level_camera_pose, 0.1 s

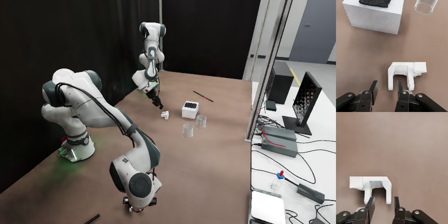R -126 786 508, -13 91 40, 99 12 5, 35. L -57 786 1393, 60 78 -17, -15 -10 -98, 36. Camera 854, 0 52 86, 100 0 0
R468697377487591540599512505035 L486696598560578483485490402036

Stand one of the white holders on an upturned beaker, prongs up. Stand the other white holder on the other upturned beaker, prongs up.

R469704378488591540599511505036 L488705596559579484486491401036
